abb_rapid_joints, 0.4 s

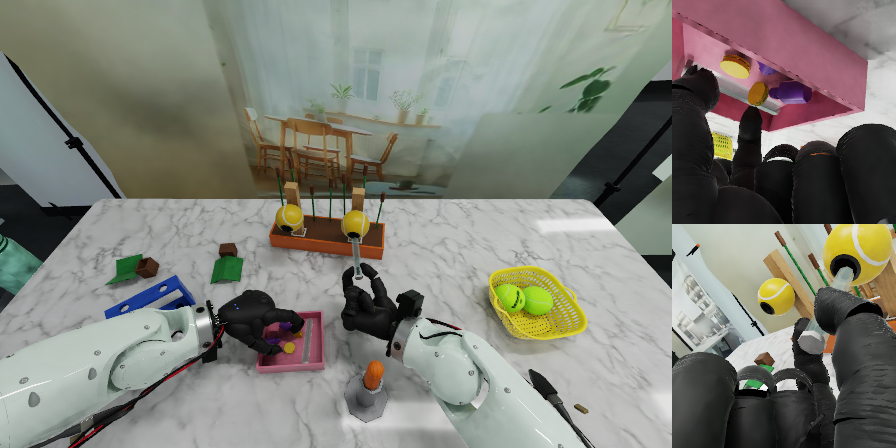R joints -89 -69 63 -84 141 22 -17, 489 -52 136, 99 3 10, 0 -95 33, 10, tips 11 -131 195, 5 -152 185, -10 -130 105, 7 -131 92, 23 -123 99. L joints 57 -41 -16 -79 35 -23 13, 379 92 37, -33 -55 -77, 87 -50 -1, 33, tips -27 123 207, -33 171 192, -21 130 100, -12 126 85, 11 123 92. Camera 170 -11 611, 68 0 -74, 0 -100 0
T_ROB_R: MoveAbsJ [-89.2,-68.9,63.0,-84.2,141.1,21.6,-17.5], vmax, fine, tool0;
T_ROB_R: g_MoveTo 9.8;
T_ROB_R: Set_thumb [11.5,-130.5,194.6];
T_ROB_R: Set_index [4.9,-152.3,185.0];
T_ROB_R: Set_middle [-9.5,-130.2,105.4];
T_ROB_R: Set_ring [6.8,-130.9,92.2];
T_ROB_R: Set_little [23.3,-123.1,99.0];
T_ROB_L: MoveAbsJ [57.4,-41.2,-15.8,-78.8,35.2,-23.4,12.9], vmax, fine, tool0;
T_ROB_L: g_MoveTo 33.0;
T_ROB_L: Set_thumb [-26.7,123.1,206.7];
T_ROB_L: Set_index [-33.0,170.6,191.5];
T_ROB_L: Set_middle [-20.7,129.6,100.0];
T_ROB_L: Set_ring [-11.7,125.6,85.5];
T_ROB_L: Set_little [10.8,122.6,92.0];

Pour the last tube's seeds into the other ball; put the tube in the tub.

T_ROB_R: g_MoveTo 0.0;
T_ROB_R: Set_thumb [11.1,-131.1,194.5];
T_ROB_R: Set_index [4.9,-152.5,185.1];
T_ROB_L: MoveAbsJ [56.7,-38.7,-16.8,-83.2,33.4,-22.4,10.8], vmax, fine, tool0;
T_ROB_L: g_MoveTo 36.3;
T_ROB_L: Set_index [-32.9,170.4,191.5];
T_ROB_L: Set_little [10.8,122.7,91.9];
